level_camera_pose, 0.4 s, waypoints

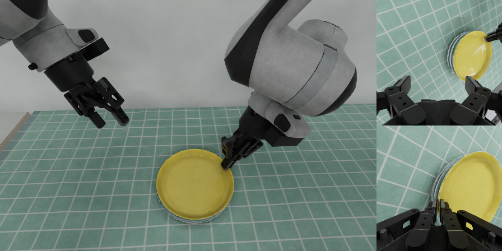R 97 422 292, -41 89 -20, -80 -45 -39, 4. L -175 321 331, 43 89 -18, 80 -46 -37, 85. Camera 481, 0 71 71, 100 1 0
R524605323459589480420455461004 L456580333543589482580454463085

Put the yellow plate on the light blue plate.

R524607323459589481420455461000
